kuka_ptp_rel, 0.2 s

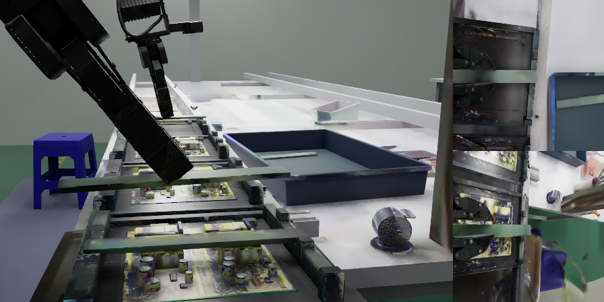R joints -6 -119 71 -154 -84 -20 -37, 260 -331 162, 60 4 -80, 6 -100 0, 24. L joints -56 97 -78 -124 125 42 43, 294 397 112, 21 1 -98, 7 -100 1, 24. Camera 237 -718 254, 17 96 -21, 98 -18 0

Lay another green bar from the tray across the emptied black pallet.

R: GRIP(0.0)
L: PTP_REL {A1 0.18, A2 -0.18, A3 -0.24, A4 0.14, A5 -0.42, A6 -0.32, A7 -0.22}
L: GRIP(0.0)
